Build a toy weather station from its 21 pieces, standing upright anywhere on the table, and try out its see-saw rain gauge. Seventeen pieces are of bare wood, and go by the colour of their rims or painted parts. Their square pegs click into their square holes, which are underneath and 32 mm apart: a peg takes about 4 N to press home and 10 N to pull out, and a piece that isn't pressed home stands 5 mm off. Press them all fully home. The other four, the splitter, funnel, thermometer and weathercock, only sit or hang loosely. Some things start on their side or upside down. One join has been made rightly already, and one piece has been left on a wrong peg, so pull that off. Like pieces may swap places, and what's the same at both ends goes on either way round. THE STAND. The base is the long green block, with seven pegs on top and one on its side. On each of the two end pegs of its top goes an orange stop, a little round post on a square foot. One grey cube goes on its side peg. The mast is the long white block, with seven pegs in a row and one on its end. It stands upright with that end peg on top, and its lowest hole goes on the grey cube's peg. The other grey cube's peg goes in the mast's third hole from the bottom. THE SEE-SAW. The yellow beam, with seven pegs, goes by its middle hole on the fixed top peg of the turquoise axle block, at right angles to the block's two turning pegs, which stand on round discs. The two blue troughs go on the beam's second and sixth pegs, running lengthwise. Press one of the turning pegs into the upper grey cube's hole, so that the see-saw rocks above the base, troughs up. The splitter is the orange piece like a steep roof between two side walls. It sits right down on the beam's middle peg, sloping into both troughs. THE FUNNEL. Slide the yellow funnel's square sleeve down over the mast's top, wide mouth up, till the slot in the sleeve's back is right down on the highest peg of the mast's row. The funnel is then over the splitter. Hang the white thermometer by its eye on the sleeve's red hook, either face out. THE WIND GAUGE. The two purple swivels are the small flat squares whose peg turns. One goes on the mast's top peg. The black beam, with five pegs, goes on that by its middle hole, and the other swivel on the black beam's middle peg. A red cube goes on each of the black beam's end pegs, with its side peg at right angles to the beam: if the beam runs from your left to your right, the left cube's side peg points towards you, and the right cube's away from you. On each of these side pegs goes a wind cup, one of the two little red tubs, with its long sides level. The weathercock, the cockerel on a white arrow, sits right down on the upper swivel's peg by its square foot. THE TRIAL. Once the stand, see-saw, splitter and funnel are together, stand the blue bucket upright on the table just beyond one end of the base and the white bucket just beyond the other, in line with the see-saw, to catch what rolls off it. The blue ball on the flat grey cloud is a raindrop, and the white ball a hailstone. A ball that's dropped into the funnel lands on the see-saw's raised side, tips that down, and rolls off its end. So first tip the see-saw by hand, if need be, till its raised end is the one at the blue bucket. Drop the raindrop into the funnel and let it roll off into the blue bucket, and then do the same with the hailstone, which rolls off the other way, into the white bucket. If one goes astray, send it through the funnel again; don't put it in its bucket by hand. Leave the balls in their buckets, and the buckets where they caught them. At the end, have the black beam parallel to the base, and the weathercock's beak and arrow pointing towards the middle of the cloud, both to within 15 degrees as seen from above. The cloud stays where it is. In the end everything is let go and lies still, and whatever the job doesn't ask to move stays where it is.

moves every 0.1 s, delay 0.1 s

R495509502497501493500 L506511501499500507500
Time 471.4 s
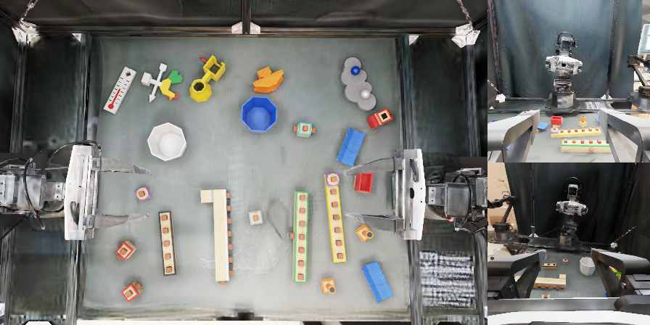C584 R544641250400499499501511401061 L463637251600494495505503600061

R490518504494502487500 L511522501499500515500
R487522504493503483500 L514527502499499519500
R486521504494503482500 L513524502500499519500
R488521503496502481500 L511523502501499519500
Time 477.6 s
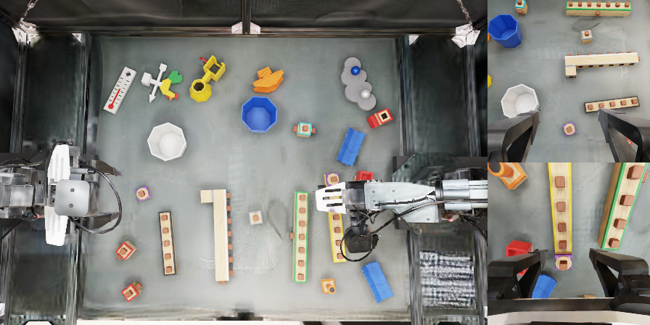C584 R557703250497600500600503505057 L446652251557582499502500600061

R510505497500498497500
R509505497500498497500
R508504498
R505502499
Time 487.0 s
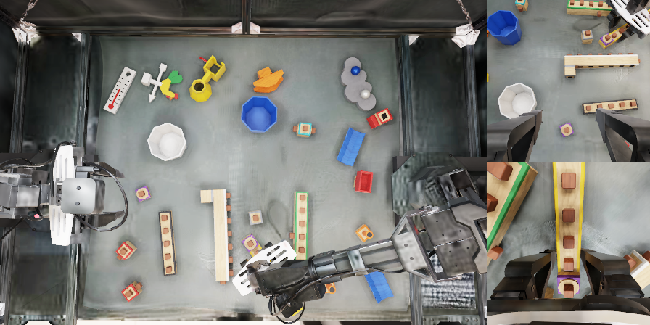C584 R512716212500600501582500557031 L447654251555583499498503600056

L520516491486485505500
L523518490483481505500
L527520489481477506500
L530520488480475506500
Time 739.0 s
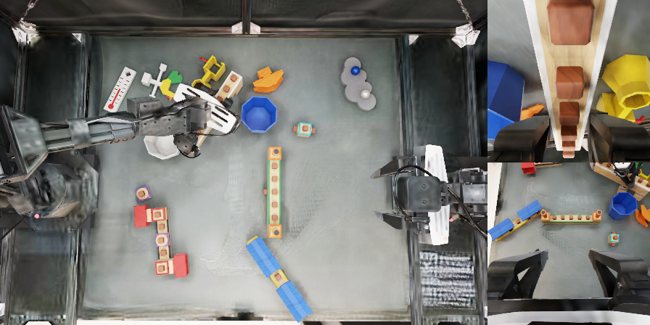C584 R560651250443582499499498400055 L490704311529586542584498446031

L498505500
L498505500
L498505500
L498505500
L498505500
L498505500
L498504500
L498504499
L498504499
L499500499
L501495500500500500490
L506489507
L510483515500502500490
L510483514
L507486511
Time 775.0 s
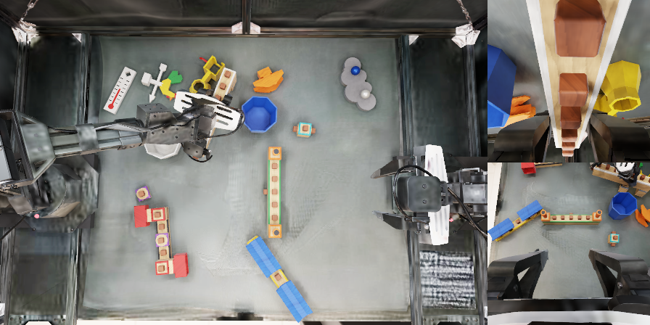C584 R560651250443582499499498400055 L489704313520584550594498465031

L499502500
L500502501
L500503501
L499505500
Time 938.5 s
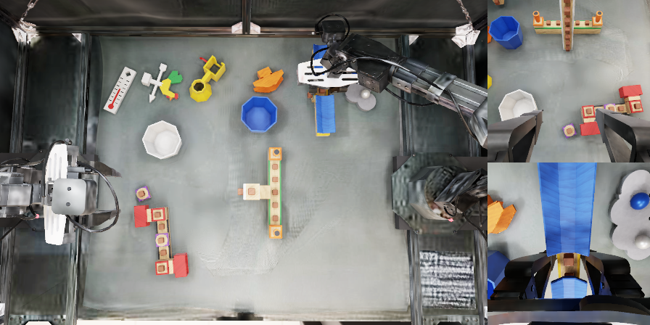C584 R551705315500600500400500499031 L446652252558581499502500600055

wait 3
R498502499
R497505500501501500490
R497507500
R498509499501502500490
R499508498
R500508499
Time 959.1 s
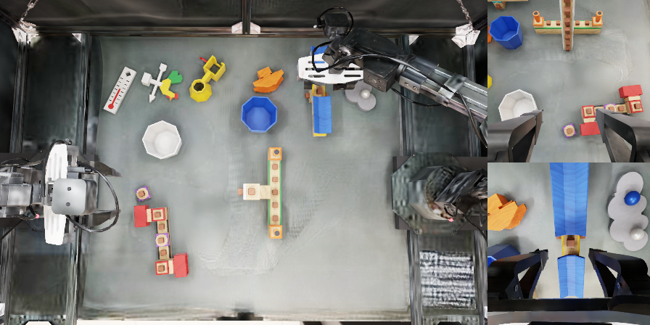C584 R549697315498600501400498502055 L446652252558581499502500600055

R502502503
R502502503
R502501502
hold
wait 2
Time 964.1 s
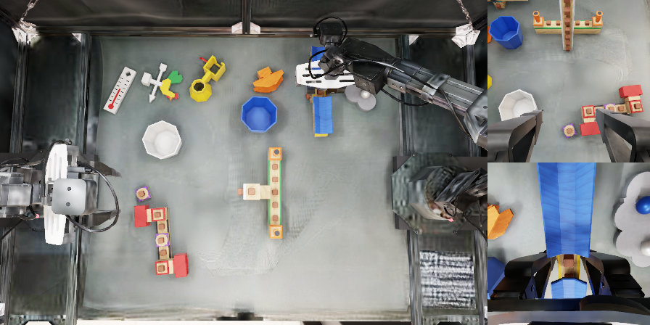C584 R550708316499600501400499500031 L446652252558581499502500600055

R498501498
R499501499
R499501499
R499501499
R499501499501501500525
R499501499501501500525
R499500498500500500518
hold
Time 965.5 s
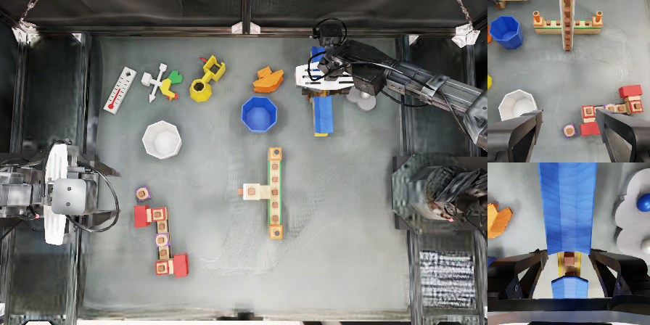C584 R550708315500600502400500500055 L446652252558581499502500600055

R494464506503500503500
R496467503501500502500
R498470502
R499477503499500501500
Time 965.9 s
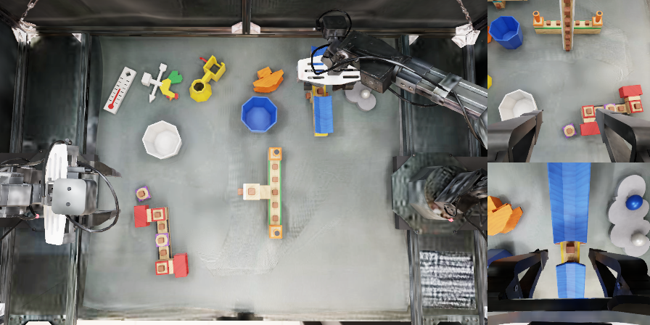C584 R550700316499600502400499501055 L446652252558581499502500600055

R500482503
R500494503499500501500
R501503504500501501500
R500503504
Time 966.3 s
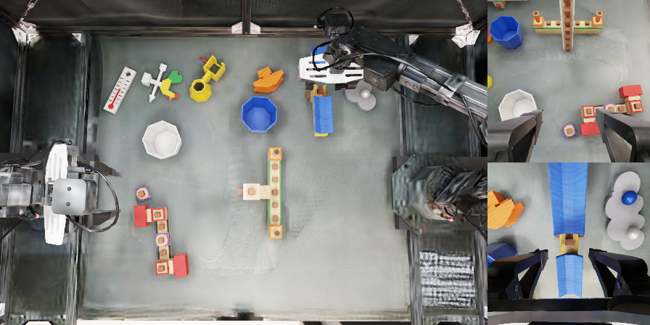C584 R550697314500600500400500500055 L446652252558581499502500600055

R501503503
R502502503
R502501503
R502501503
R502501503
R502501502
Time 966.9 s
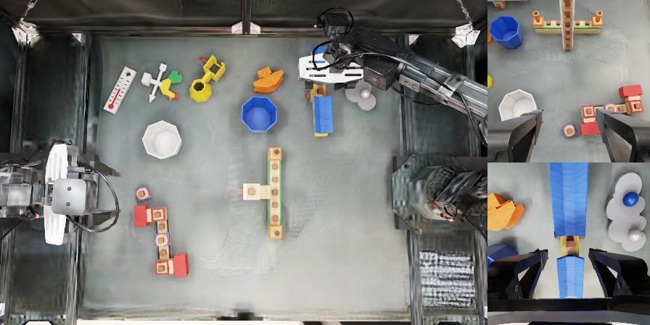C584 R550697315499600500400499501055 L446652252558581499502500600055

hold
hold
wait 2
R500509501
R500517502500499499500
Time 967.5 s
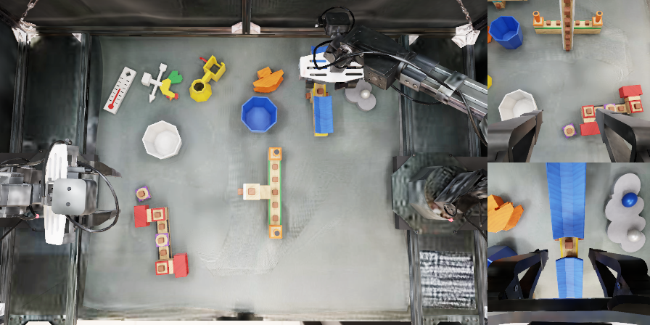C584 R550698315499600500400499501055 L446652252558581499502500600055

R500524502
R500526502500498500500
R500522501
R500516500
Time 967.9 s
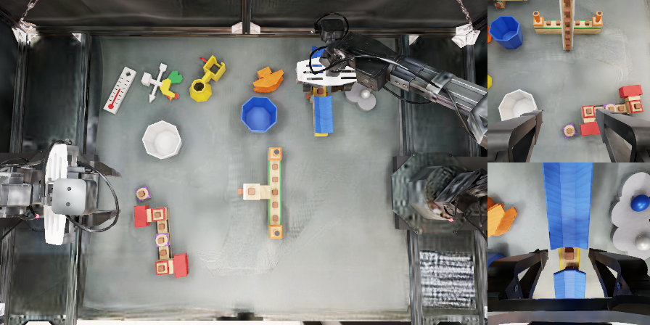C584 R550706316500600500400500500055 L446652252558581499502500600055

R501509500500500500462
R500503500500500500462
R500500500500500500476
R500500500500500500487
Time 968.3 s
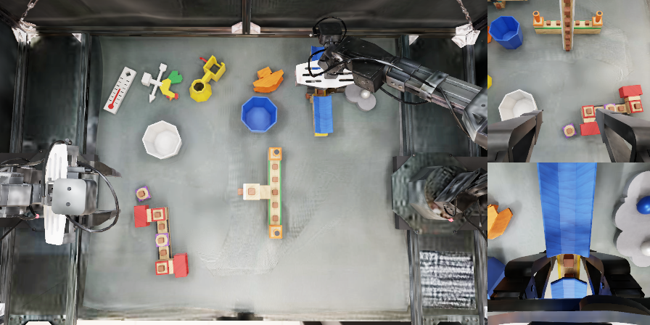C584 R550709316500600500400500499031 L446652252558581499502500600055

R500500500500500500487
R500500500500500500487
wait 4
R497489503501500501490
R494478506503500503490
R494469505503500503490
R493463505503500503490
R497479501501500501490
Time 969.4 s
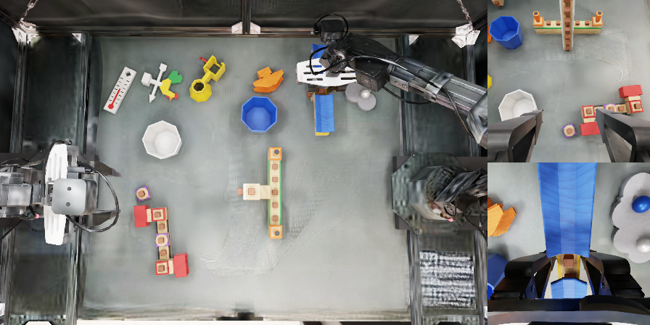C584 R550704316499600500400499499031 L446652252558581499502500600055

R499497497500500500490
R498505498
R498509498
R499507499
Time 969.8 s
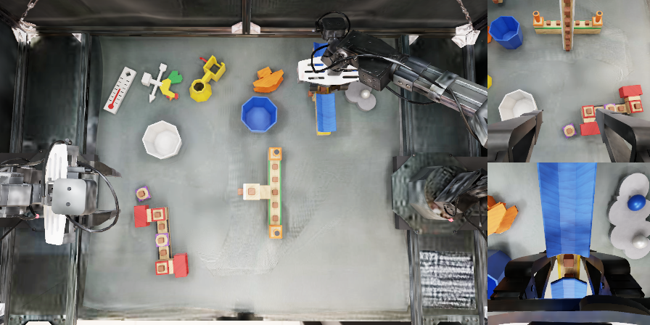C584 R551703316500600500400500499031 L446652252558581499502500600055

R498503499
R497500499
R498499498
R498498498
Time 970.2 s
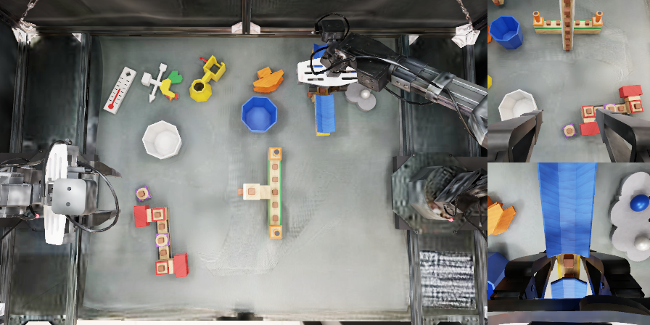C584 R551705316500600500400500499031 L446652252558581499502500600055

R498499499
R498499500
R498499500
R498498500
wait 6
R499502500
R498505500501500500490
R498508500502500500490
R499510499
R501511499
R503512498
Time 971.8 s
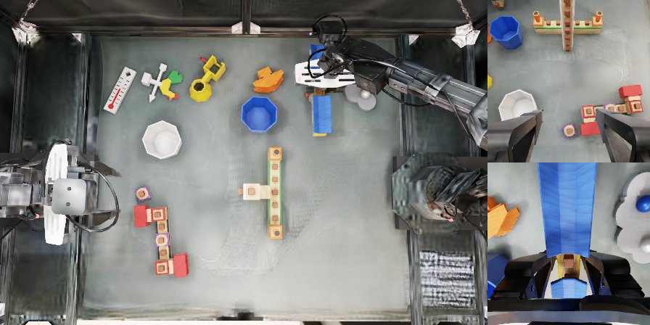C584 R549706316498600502400498500031 L446652252558581499502500600055

R504508499
R504506498
R504504499
R503504499
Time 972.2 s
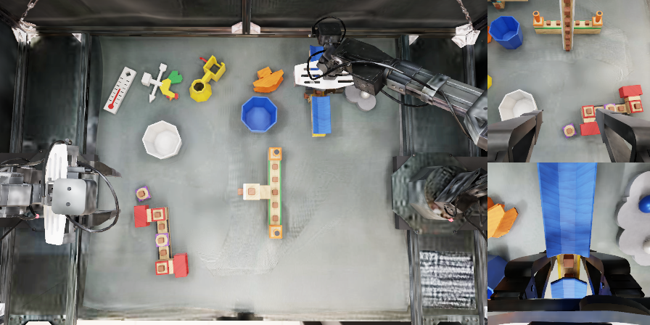C584 R549708316499600502400499500031 L446652252558581499502500600055

R503504499
R503504499
R503504499
R502502500
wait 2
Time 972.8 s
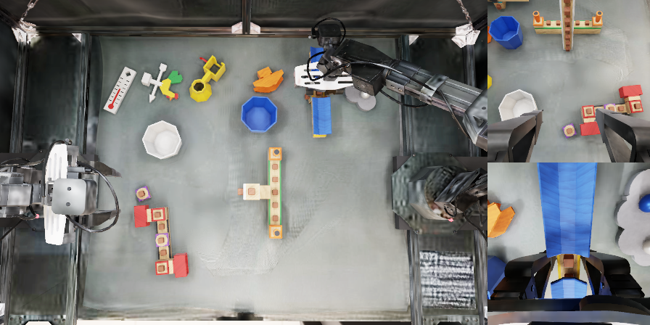C584 R550709315499600502400499500031 L446652252558581499502500600055

hold
R501500500500501500525
R500500500500501500525
R500500500500501500518
hold
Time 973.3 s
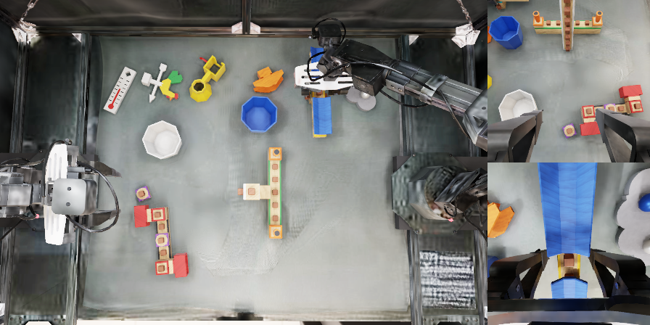C584 R550709315499600502400499500054 L446652252558581499502500600055

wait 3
R497490503502500502500
R495480506503500503500
R495471505503500503500
R495465504502500503500
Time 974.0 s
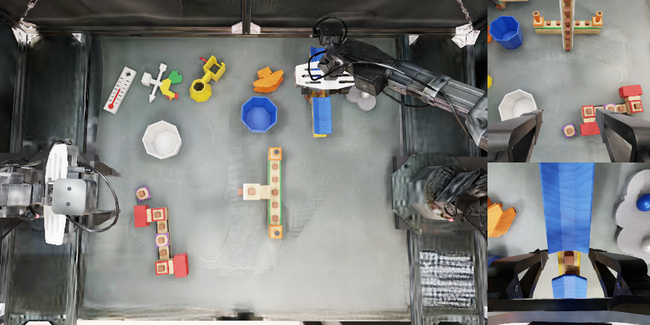C584 R550706315499600502400499500055 L446652252558581499502500600055

R496466503501500502500
R497470502500500501500
R498477502499500501500
R498482502499500501500
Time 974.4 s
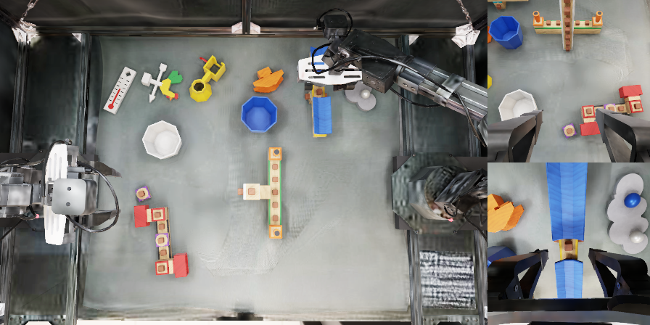C584 R550698315499600501400499501055 L446652252558581499502500600055

R498494502499500501500
R500504502500500500500
R499504503
R500503503
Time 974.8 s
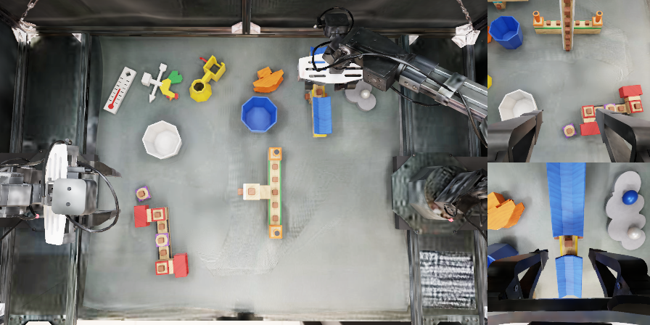C584 R550697315500600500400500501055 L446652252558581499502500600055

hold
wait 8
R499508501500499501500
R499516501
R500524500
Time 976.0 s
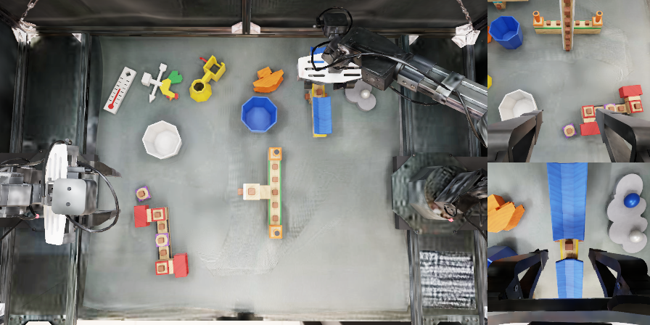C584 R549699315499600501400499500055 L446652252558581499502500600055

R501528500499499500500
R501524499
R501518498
R502511498499500500462
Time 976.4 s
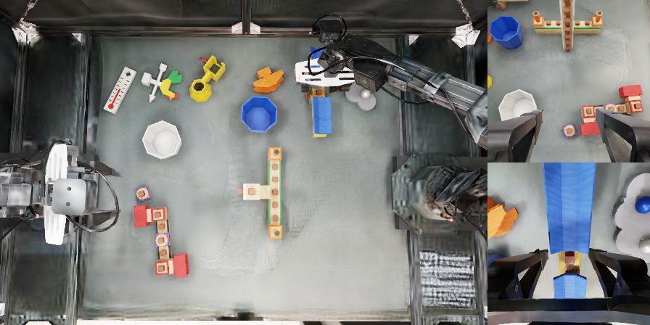C584 R549707316499600500400499499055 L446652252558581499502500600055

R502506497499500500463
R501503497499500500476
R501502498499500500487
R501502498500500499487
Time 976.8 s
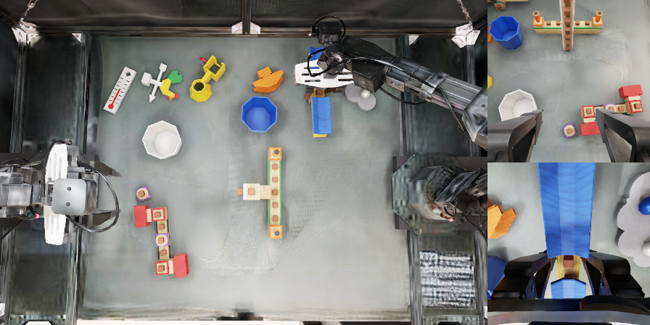C584 R549708316499600500400499499031 L446652252558581499502500600055

R501502497500500499487
R501502497
R501501498
hold
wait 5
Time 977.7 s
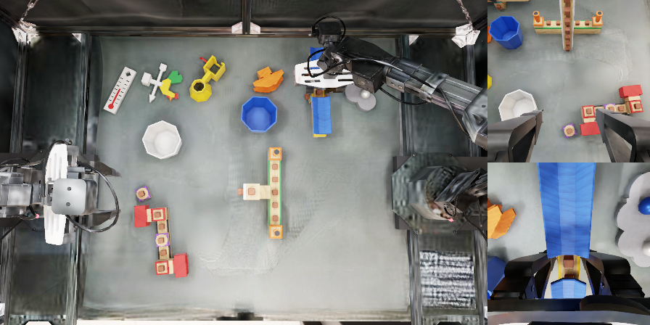C584 R549708316499600501400499499031 L446652252558581499502500600055

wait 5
R498490502500500501490
R495479505502500503490
R495471505502500503490
R494463506503500504490
R496478504502500502490
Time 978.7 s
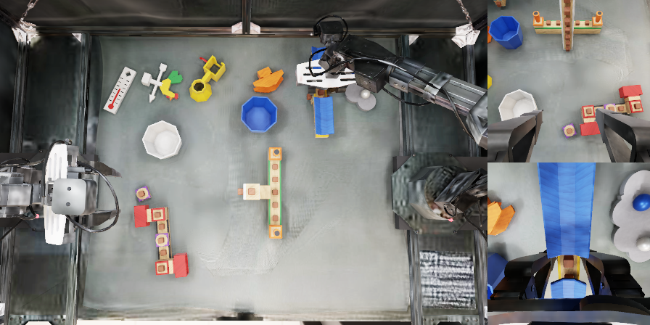C584 R550705315500600500400500499031 L446652252558581499502500600055

R499494502501500501490
R498502502
R497506502
R496504503
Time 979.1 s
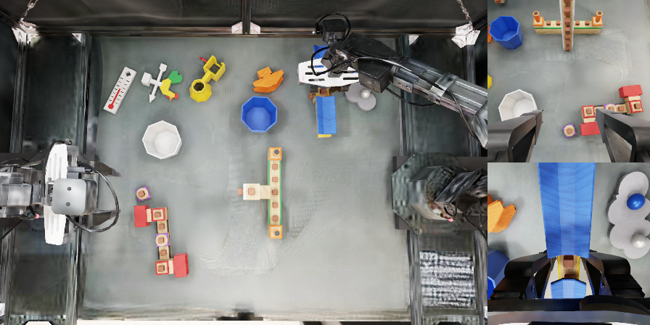C584 R551704315500600500400500499031 L446652252558581499502500600055

R497500503
R496497502
R496497502
R496497503
R496496503
R497497502
R497497502
R497497502
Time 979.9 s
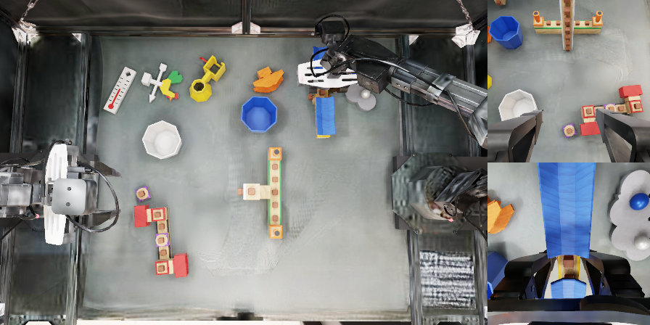C584 R551705315500600500400500499031 L446652252558581499502500600055

R497497503
R498498502
R499498502
hold
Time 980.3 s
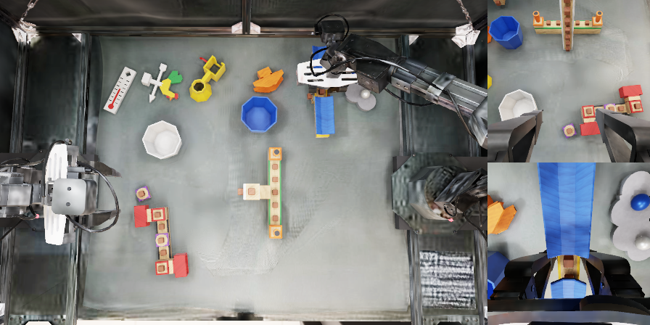C584 R550705315499600500400499499031 L446652252558581499502500600055

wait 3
R500502501
R500505501501500501490
R500508502
R502511500501501500490
R504513497
R505513496
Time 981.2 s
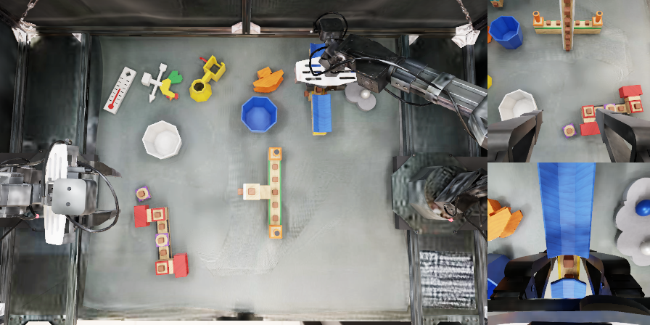C584 R549705317497600503400497499031 L446652252558581499502500600055

R505511496
R505508495
R506507495
R505506496
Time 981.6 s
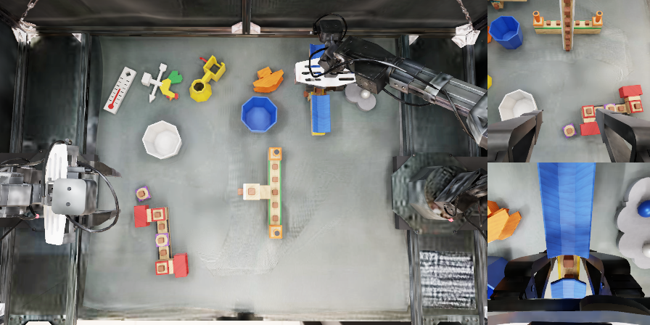C584 R549707317497600504400497500031 L446652252558581499502500600055

R505506496
R505506496
R504505496
R502503497
R501502499
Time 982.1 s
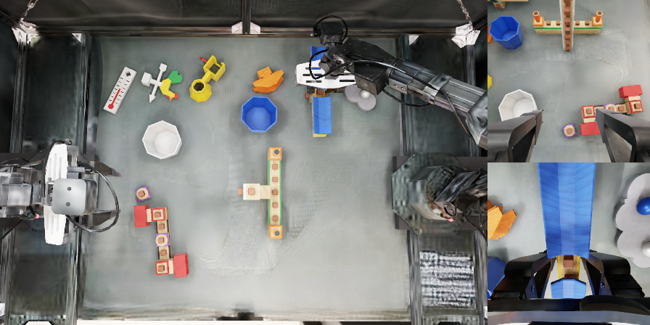C584 R550708316498600503400498500031 L446652252558581499502500600055

hold
hold
R500501500500500500525
R500500500500500500525
R500500500500500500518
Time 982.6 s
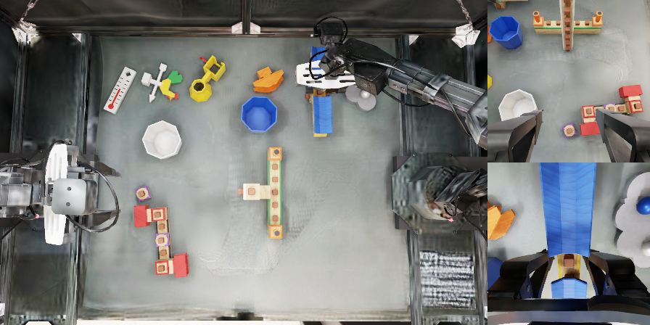C584 R550708316498600503400498500045 L446652252558581499502500600055

hold
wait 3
R498490502501500501500
R495480505502500503500
R494470505503500503500
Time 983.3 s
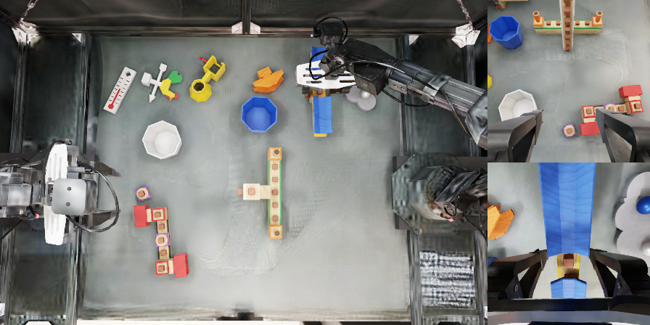C584 R550708316498600502400498500055 L446652252558581499502500600055

R494464505503500503500
R496466503501500502500
R497470501500501501500
R497477500499501500500
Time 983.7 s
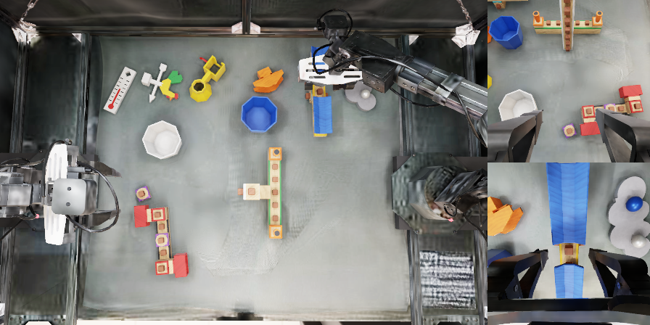C584 R550700316498600502400498500055 L446652252558581499502500600055

R498481500499501500500
R498493500499501501500
R498502501499501501500
R497502501
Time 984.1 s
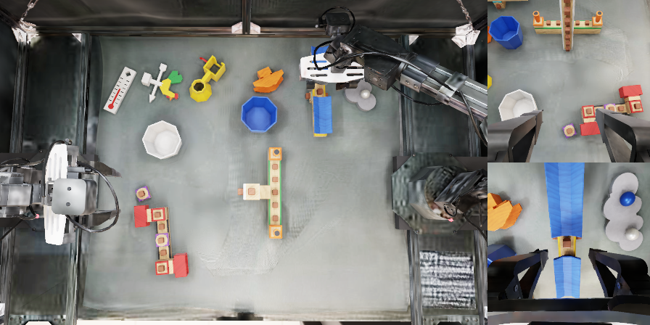C584 R551697315500600500400500501055 L446652252558581499502500600055

R499502501
hold
hold
hold
